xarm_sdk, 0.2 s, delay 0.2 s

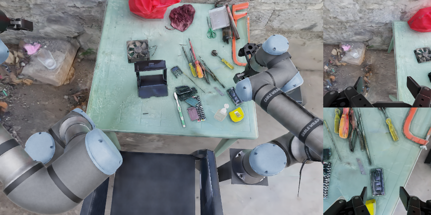R 379 -396 138, 8 3 -100, 39 -92 1, 66. L 375 490 444, 51 1 -86, 2 -100 -1, 87. Camera -161 -26 1108, 37 1 -93, 5 -100 1
right.set_servo_cartesian([379.2, -396.4, 138.2, 179.6, -5.0, 22.9])
right.set_gripper_position(639)
left.set_servo_cartesian([375.2, 489.9, 443.6, -179.6, -30.7, 0.7])
left.set_gripper_position(848)

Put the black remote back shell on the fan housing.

right.set_servo_cartesian([377.0, -378.9, 77.2, 179.9, 0.3, 27.5])
right.set_gripper_position(637)
